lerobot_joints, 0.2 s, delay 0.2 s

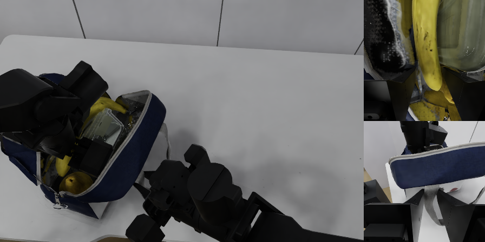R joints 59 78 30 28 0 0, 205 34 143, 48 80 -36, 86 -51 0, 17. L joints -31 89 68 -63 -18 -13, 276 202 107, 24 21 -95, -26 -93 -27, 44. Camera -32 -49 673, 57 3 -82, 6 -100 0
{"right_j1.pos": 58.9, "right_j2.pos": 78.5, "right_j3.pos": 29.8, "right_j4.pos": 27.9, "right_j5.pos": -0.3, "right_j6.pos": -0.1, "right_grip.pos": 20, "left_j1.pos": -31.2, "left_j2.pos": 89.4, "left_j3.pos": 68.4, "left_j4.pos": -63.0, "left_j5.pos": -17.9, "left_j6.pos": -13.3, "left_grip.pos": 52}

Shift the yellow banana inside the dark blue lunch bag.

{"right_j1.pos": 58.9, "right_j2.pos": 78.5, "right_j3.pos": 29.8, "right_j4.pos": 27.9, "right_j5.pos": -0.4, "right_j6.pos": -0.1, "right_grip.pos": 0, "left_j1.pos": -31.3, "left_j2.pos": 89.7, "left_j3.pos": 67.8, "left_j4.pos": -62.8, "left_j5.pos": -17.5, "left_j6.pos": -13.4, "left_grip.pos": 24}
